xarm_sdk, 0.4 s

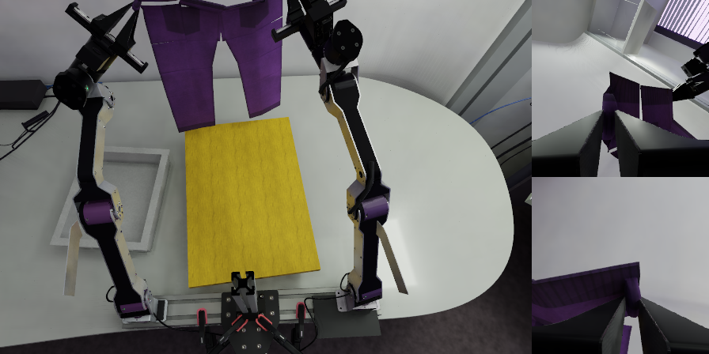R 559 -113 599, 80 43 42, 37 -90 22, 12. L 483 197 603, 29 -74 61, -32 -67 -67, 11. Camera -100 -25 1004, 46 -3 -89, -5 -100 1
right.set_servo_cartesian([558.6, -113.0, 598.6, 27.5, -62.0, 177.8])
right.set_gripper_position(112)
left.set_servo_cartesian([482.7, 196.7, 602.8, -47.6, -25.6, 179.8])
left.set_gripper_position(108)

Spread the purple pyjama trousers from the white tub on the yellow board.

right.set_servo_cartesian([533.2, -117.9, 568.1, 43.3, -65.3, 167.6])
right.set_gripper_position(0)
left.set_servo_cartesian([456.1, 191.3, 575.2, -51.9, -30.3, 178.8])
left.set_gripper_position(0)
